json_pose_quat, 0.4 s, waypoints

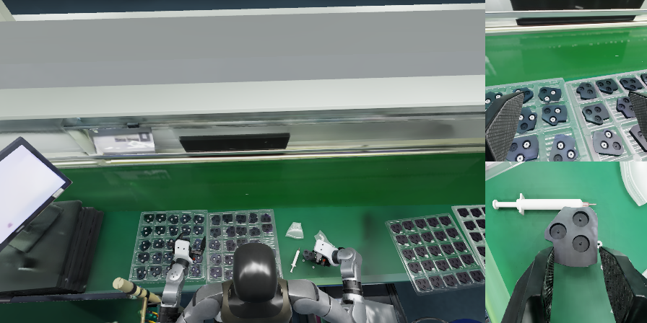R 170 -251 45, 28 58 -77, 89 -45 -1, 33. L 234 219 147, 93 -24 -27, -23 -97 5, 82. Camera -128 38 1177, 56 -1 -83, -3 -100 -1
{"right": {"position": [0.170, -0.251, 0.045], "rotation": [0.184, -0.802, -0.492, -0.286], "gripper": 0.033}, "left": {"position": [0.234, 0.219, 0.147], "rotation": [0.090, 0.794, -0.079, 0.596], "gripper": 0.082}}

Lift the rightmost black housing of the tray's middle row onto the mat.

{"right": {"position": [0.149, -0.302, 0.049], "rotation": [0.178, -0.802, -0.485, -0.298], "gripper": 0.023}}
